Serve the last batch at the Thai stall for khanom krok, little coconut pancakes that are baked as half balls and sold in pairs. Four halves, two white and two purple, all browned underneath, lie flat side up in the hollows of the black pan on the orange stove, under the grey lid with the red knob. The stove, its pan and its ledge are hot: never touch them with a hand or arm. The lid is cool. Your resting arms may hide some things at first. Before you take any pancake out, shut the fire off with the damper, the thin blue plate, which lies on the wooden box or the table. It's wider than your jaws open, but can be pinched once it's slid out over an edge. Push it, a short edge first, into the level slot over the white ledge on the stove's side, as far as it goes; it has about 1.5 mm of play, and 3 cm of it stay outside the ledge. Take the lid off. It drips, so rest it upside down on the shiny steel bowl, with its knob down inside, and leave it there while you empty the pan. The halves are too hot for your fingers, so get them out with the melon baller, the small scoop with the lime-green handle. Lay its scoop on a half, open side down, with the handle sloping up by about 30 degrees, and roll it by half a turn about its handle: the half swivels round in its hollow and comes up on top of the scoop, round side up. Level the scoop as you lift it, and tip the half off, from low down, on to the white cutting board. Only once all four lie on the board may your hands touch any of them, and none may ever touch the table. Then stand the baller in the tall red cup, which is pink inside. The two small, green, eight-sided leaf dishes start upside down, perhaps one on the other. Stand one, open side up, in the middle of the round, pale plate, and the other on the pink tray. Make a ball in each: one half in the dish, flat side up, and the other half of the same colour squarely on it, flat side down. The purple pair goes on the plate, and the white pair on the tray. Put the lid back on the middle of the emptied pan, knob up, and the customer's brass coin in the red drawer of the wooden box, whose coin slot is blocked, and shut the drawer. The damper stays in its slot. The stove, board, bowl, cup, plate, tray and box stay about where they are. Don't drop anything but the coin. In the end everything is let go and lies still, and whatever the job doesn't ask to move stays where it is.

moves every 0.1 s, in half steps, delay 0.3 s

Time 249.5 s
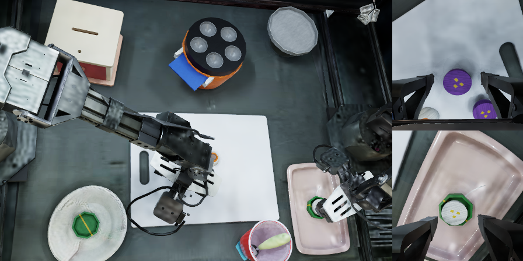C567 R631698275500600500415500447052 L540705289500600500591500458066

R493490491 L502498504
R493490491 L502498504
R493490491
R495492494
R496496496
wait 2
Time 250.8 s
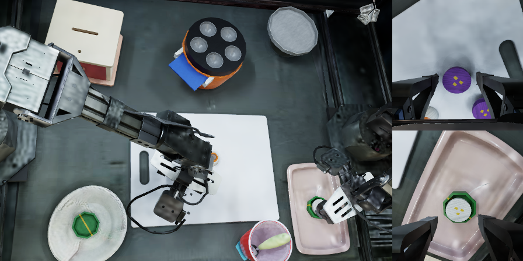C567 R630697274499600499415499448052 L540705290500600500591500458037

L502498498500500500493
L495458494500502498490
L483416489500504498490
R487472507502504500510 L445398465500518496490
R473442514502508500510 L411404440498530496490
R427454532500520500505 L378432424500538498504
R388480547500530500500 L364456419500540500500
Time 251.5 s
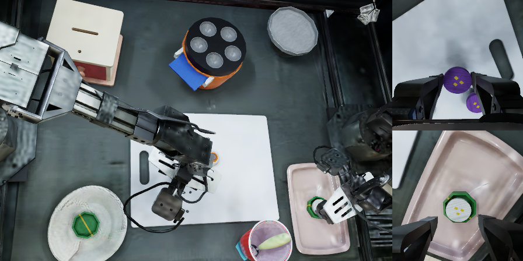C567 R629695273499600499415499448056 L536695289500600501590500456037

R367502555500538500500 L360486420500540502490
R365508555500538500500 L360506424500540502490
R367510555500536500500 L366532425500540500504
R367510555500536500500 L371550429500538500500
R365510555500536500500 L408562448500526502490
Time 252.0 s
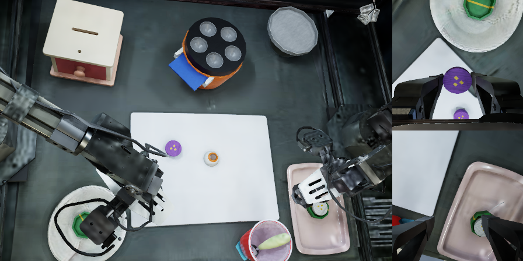C567 R607690283499600499406499467061 L508686273500600500573500431037

R365508555500536500500 L439564467500516502490
R369508555500536500500 L471558488500506502504
R371506556500536500500 L484552495
R392508545500530500500 L490534497502500502490
R411506539500526500500 L492522499
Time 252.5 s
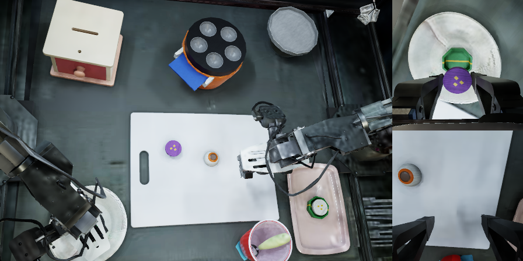C567 R577693294499600499400499493061 L490696262501600499558498418037

R446514522500516500500 L492514499504500502504
R473522512500508502500 L492512499
R490514505 L492510499502500504490
R494504503 L492510499
R500498504 L492510501502500504504
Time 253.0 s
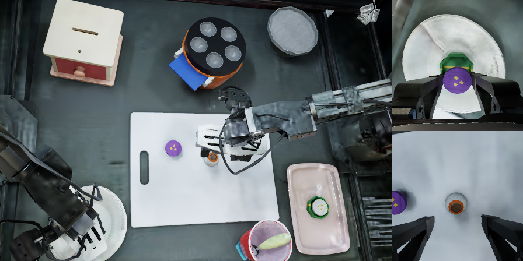C567 R561697301500600500400500509061 L490699262502600499558498418037

R502498504 L494510501
R502498504 L494510501504500502490
R502498504 L494510501
R502498504 L494510501504500502504
R502498504 L494510500
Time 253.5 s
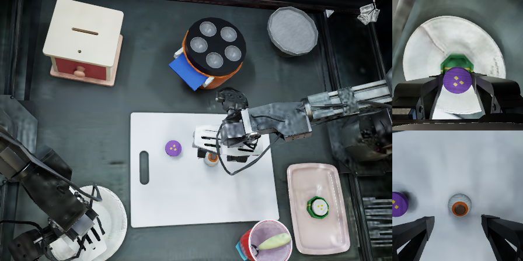C567 R560697301499600499400499509061 L490699262502600499558498418037

R502498504 L494510500502500502490
R502498504 L494510500
R502498504 L492510499502500504504
R502498504 L492510499
R502496504 L492510501502500504490
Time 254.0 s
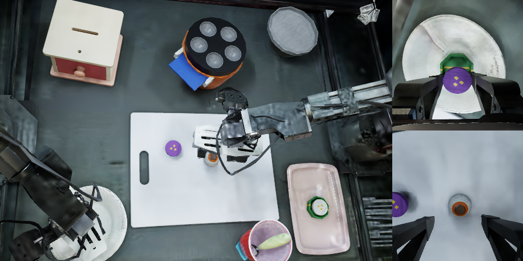C567 R560698301499600499400499509061 L490699262502600499558498418037

R502496502 L494510501
L494510501504500502504
L494510501
L494510501504500502490
L494510500
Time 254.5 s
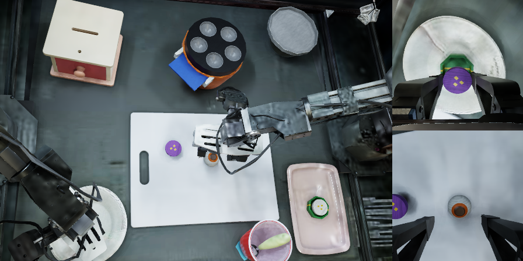C567 R560698301499600500401499510061 L490699262502600499558498418037

L492510499502500504504
R498514500 L492518499
R500530500 L492526499504500504490
R500542500 L492530501
R502552500 L492530501504502504504
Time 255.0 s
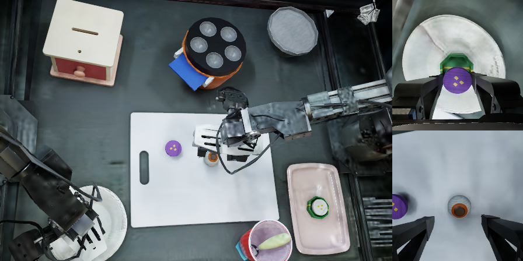C567 R560698301499600500401499510061 L490700262502600499558498419037

R504548500 L492528499
R504540500 L492526501504500504490
R504528500 L492520501
R504520500 L490514501504500502504
R504516502 L492512501502500502518
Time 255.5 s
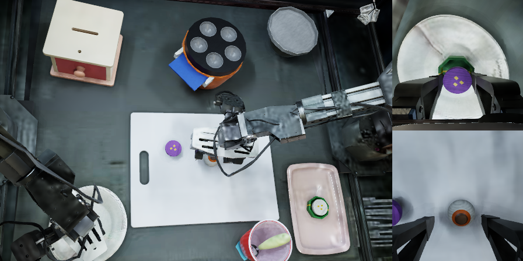C567 R559704301497600499401497510061 L490704262501600500558499419037

R504514502 L490512501502500502517
R504514500 L492510501502500502511
R504514500 L492510501
R504514500 L492508501
R504514500 L492508501
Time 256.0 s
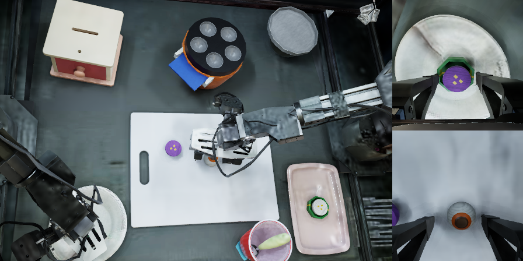C567 R559705301497600499401497510061 L490704262501600500558499419052

R504514500 L494508500
R504514500 L494482500
R504514500 L492458501
R504514500 L496464498
R502508500 L498482496
R502506500 L499496494
R502506498 L499498494
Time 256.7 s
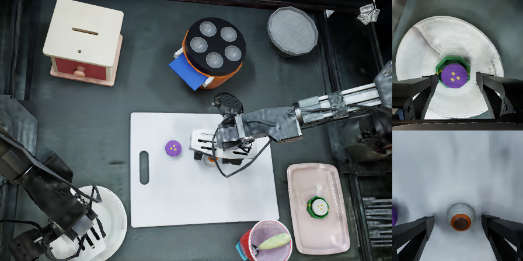C567 R559706302498600499401498510061 L489700263500600501558501419053

R502506500 L499500494
R502506500 L501500492
R502506500 L501500492
R502506500 L501500492
R502506500 L499500494
R502506500 L499500494
R502506500 L499500494
R502506500 L499500494
R502506500 L499500494
R502506500 L499502494
R502506500 L500502496
R502506500 L500502496
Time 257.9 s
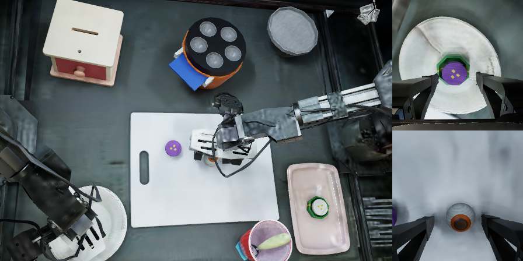C567 R559706302498600499401498510061 L489699263500600501558500418053

R502506500 L500502496
R502506500 L500502496
R502506500500500498468 L500502496
R502506500500500498468
R500506500500500498480
R498506500500500500491
R498504500500500500491
R498504500500500500491
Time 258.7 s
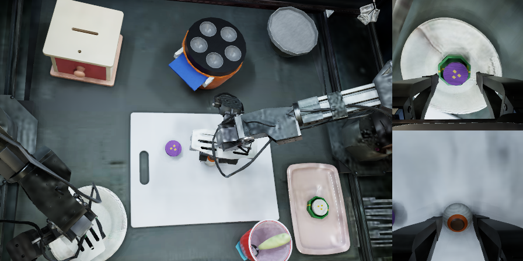C567 R560706302499600499401499510039 L489699262500600500558500418053

R512470495500496500490
R525434490500492500490
R571430470500476502490
R609442449500460504490
R634462433500452504490
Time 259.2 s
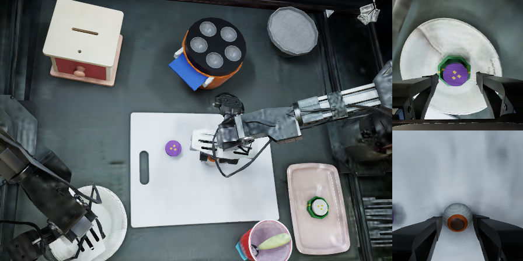C567 R562704302501600500400501510039 L489699262500600501558501418053

R640470433498452504490
R640472437498452504490
R641474441498454502490
R643476440500452502490
R645480440500452502490
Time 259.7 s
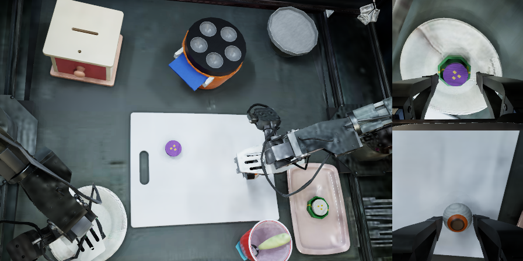C567 R589696290500600500402500478039 L489699262500600501558500418053

R641482443500454500490
R637484447500456500490
R604500460500466500490
R575518472500474500490
R537530487500488500490
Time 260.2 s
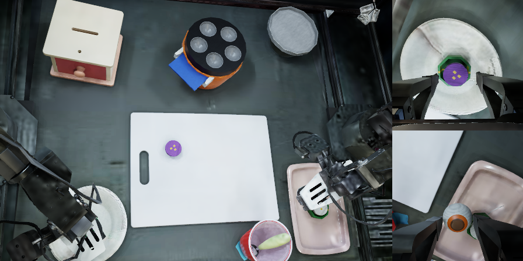C567 R620691277499600499416499446039 L489699262500600501558500418053

R517534493
R508524499
R506514500
R506508500
R506506500
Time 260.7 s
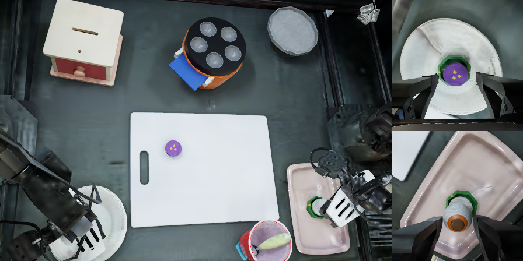C567 R629695273498600498422498438039 L489699262500600501558500418053

R506506500
R506506500
R506504500
R506504500
R504504500
R504504500
R504504500
R504504500
R504504500
R504514500
R504522500
R504524500
R504520498
R504514500
R504508500
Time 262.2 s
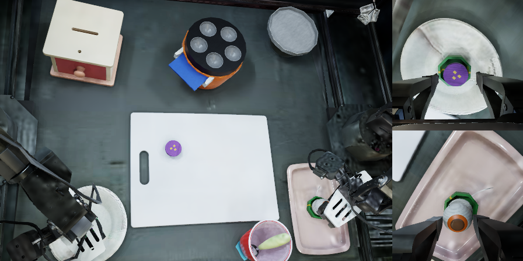C567 R629698273499600499422498437039 L489699262500600500558500418053

R504504500500498498515
R502504500500498498515
R502504500502498498511
hold
hold
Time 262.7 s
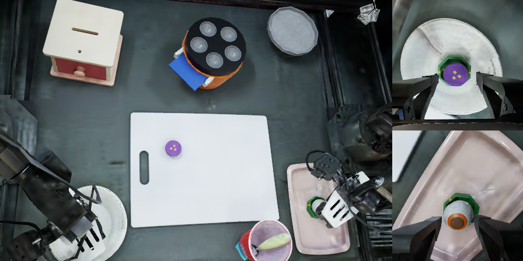C567 R630700273499600498422498437051 L489699262500600500558500418053

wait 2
R502474498
R502448498
R478426502498510502510
R457416509496520504510
R408444526496546502506
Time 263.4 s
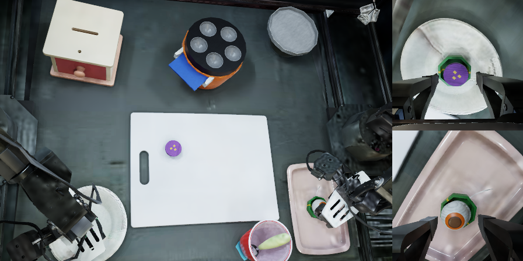C567 R630697274500600500422501437052 L489699262500600500558500418053

R370476541498564502500
R347498550498574502500
R345504549498576502500
R345504549500574502500
R345504549500574502500
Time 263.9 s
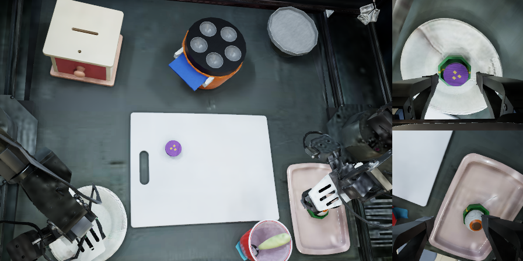C567 R611688280500600500406500466062 L489699262500600500558500418053

R345504551498574502500
R343502551498574502500
R343500553500574502500
R345498553500572504500
R345498553500572504500
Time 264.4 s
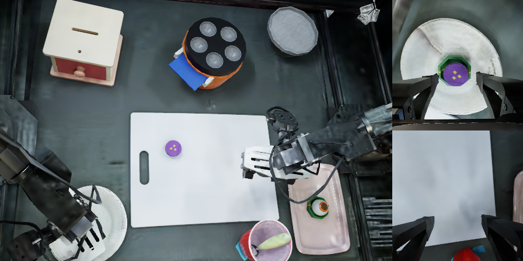C567 R577691291500600500403500524062 L489699262500600500558500418053

R345496553500572504500
R366494547500562504500
R386490541500552504500
R426500526500532504500
R459510515500516506500
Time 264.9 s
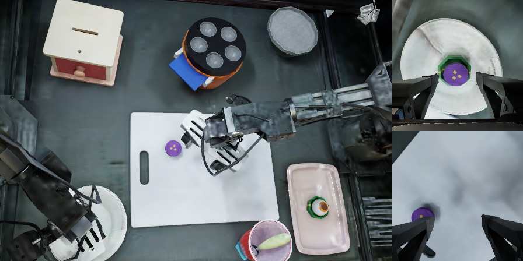C567 R545694302501600500430501572062 L489699262500600500558500418053

R479502506500506506500
R488488503500504506500
R490480503498502506500
R490476503498502506500
R490476503500502506500
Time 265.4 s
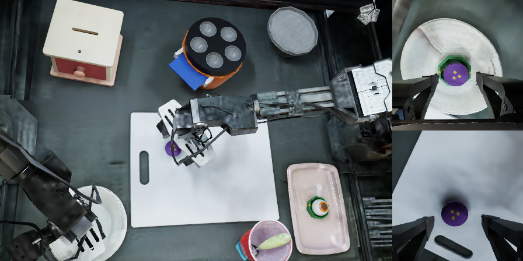C567 R536699305502600500441501581062 L489699262500600500558500418053

R492478505500502506500
R492478505
R492478503
R492478505
R492478503
R492478505
R492478503
R492478505
R492490505
R490502505500502506500
R491510507498502506500
R495514508
R495510508
R496506506
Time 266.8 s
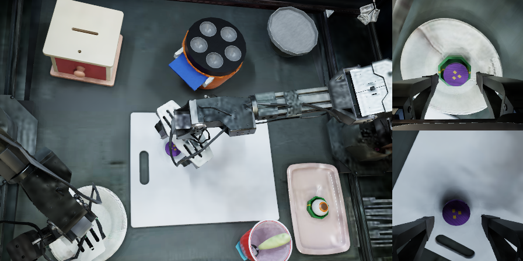C567 R535701305500600500441500581062 L489699262500600500558500418053

R496496506
R498490506
R498486506
R498486506
R498484506
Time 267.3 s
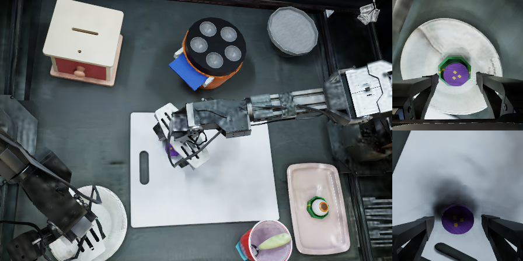C567 R535705305499600500442500581062 L489699262500600500558500418053

R498484506
R498484506
R498484506
R496484504
R498484502
R498484500
R498484500
R496484500
R496484500
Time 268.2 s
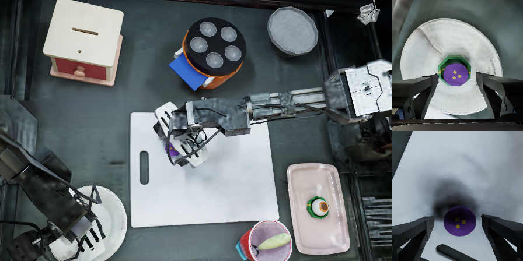C567 R535706306500600499442500581062 L489699262500600500558500418053

R496484500
R496484500500500504467
R496484500500500504467
R496486500500500504480
R496484500500500504492
R498484500500500504492
R496486500500500504492
R498444498506494504490
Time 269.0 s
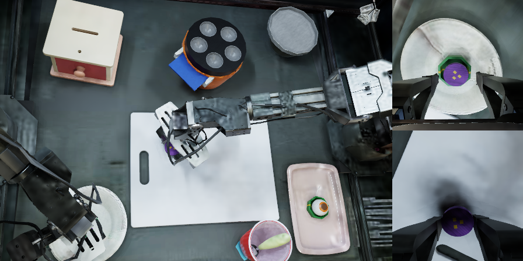C567 R535705306499600499442500581038 L489699262500600500558500418053

R498404498510488505490
R497402490527460508490
R498422480543434512490
R500444470553420508490
R504452470558418505490
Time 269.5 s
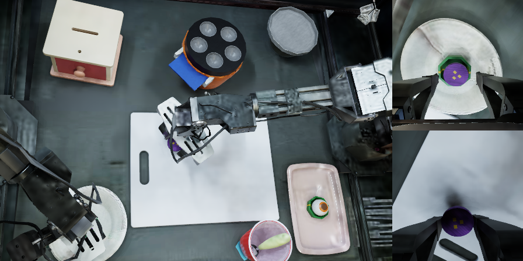C567 R535696308499600506435494576038 L489699262500600500558500418053

R506456478560418501490 L508474505493490491509
R503456482560420499490 L513450509485478483509
R503456484563422495490 L526448522471458467505
R501454484565422493490 L537460533459442457500
R502454480565424489490 L547468538452434454500
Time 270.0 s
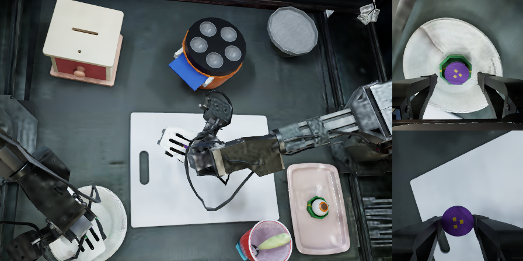C567 R537689303483589542405474515038 L490695262504600497562495421061

R502454478567426487490 L549470536448432454500
R502454478569428486490 L551470538443432457500
R502454478569430486490 L549468538441436459500
R502454476572432484490 L551468542437436465500
R502454476572434484490 L551466542433440466500
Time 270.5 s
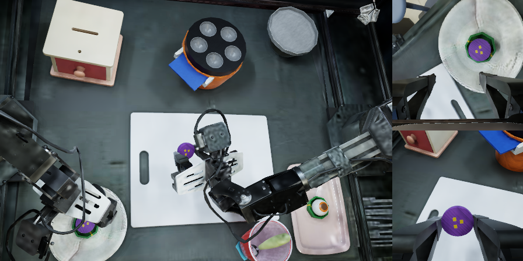C567 R539682300460565565413496451038 L499687268544586474580449469061

R502454472574436484490 L555464545428440470500
R502454472576436482490 L554464547424442472500
R502456470578440482490 L554464549422450475500
R504458470578442482490 L554466547422458477500
R506458470580444484490 L553464544419464479500
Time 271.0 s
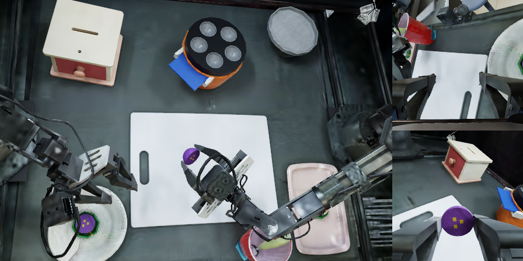C567 R540675296435536567450546427038 L511678277578553467562433541061

R507458466582444485490 L553462544415468479500
R507458466581446489490 L550464546415474479500
R509460467579448488490 L548466546415480479500
R509466469565458493490 L556472531437488483500
R506472476552468496490 L565476513457494486500
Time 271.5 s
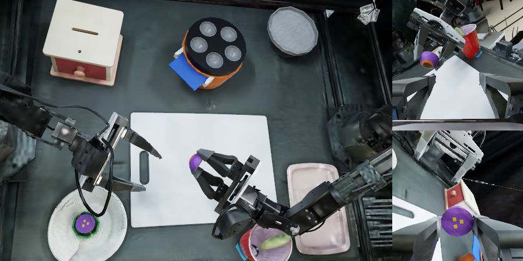C567 R541668292413510549488590459038 L524669286594517470534470589061

R503480484536478499490 L558486499479498492500
R503484490524486500490 L549492494492498497500
R502490494512492501490 L527496492
R502494494506496500490 L510500495
R500496498
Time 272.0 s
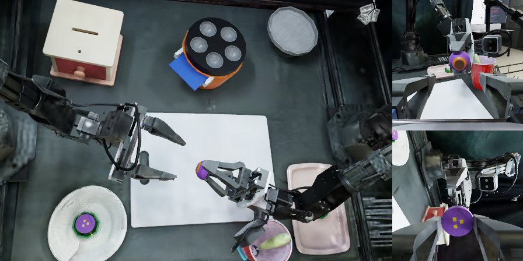C567 R542663287404500529498600495038 L536665290596501473527497596061

hold
R500496498
R500496498
R500496498
hold
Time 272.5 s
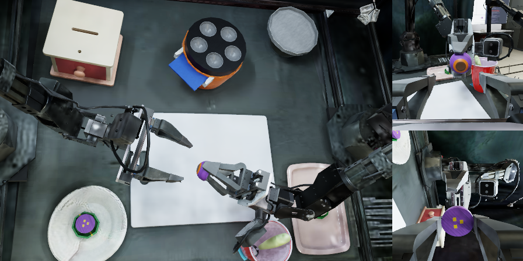C567 R542662287404499528499600498038 L537665289596501473527497596061

hold
hold
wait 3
L515492489500494502500
L530486480502488504500
L536488475502492504500
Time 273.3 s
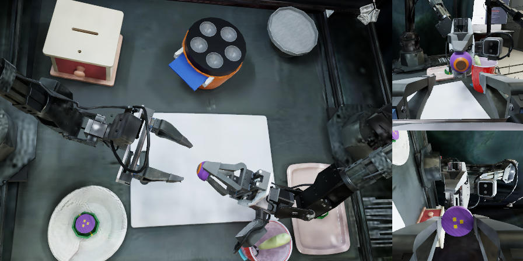C567 R542662287404499528498600498038 L537665289596501473527497596061

L536490479
L531494493
L525500494
L514502495
L506502495
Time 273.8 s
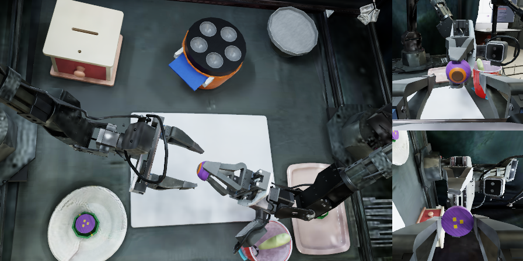C567 R542662287404499528498600498038 L545663286598503479521499598061

L500500496504500500468
L500500496504500500468
L500500496502500500481
L500498498502500498491
L500498500502500498491
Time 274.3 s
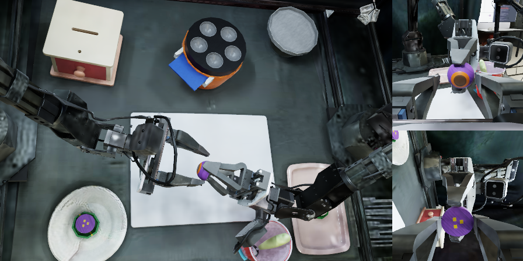C567 R542662287404499528498600498038 L546664285598503479521498598039

L500500500502500500491
hold
hold
hold
hold
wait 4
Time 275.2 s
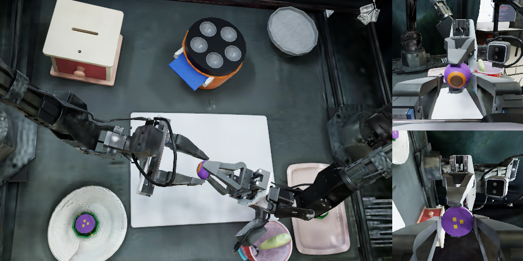C567 R542662287404499528498600498038 L546664285598503479521498598039

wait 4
R500500500498498502525
R500498500498498502525
R502502502500500500517
R502504504
R502504504
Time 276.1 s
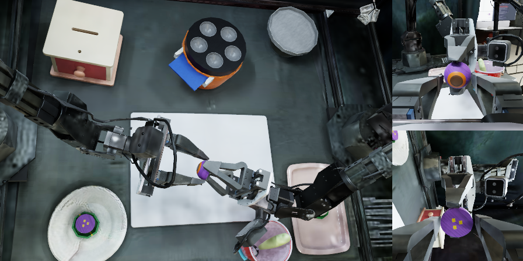C567 R542661287404498527497600497058 L546664285598504479521497598039

R502502504
R502502504
R541504493
R578504482
R574476498499508494467 L481508492520504506490
R552450528497516488467 L463518483541510513490
R551474588490538475479 L442530473562518521490
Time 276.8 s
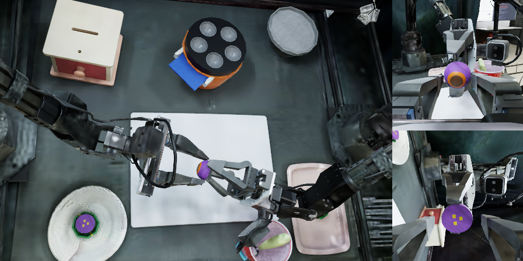C567 R548662286404498528498600497061 L546664285598504479521497598039

R562512628483554464495 L431538466574524526490
R572538644474562456500 L425542464576530526490
R576544651466568455500 L427544466574534526490
R578544649455572456500 L426546470572538526490
R578544645451574458500 L426544470570542526490
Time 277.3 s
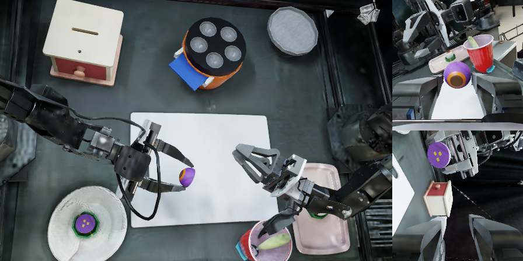C567 R562658302417519552515598487029 L535669281592528473536458583039

R573538636443576465500 L428544470568546526490
R570536630440580473500 L430542470568550526490
R566534622438580479500 L436536473564554525490
R563532616435578485500 L438532471560556527490
R559530611434580495500 L438530469552556530490
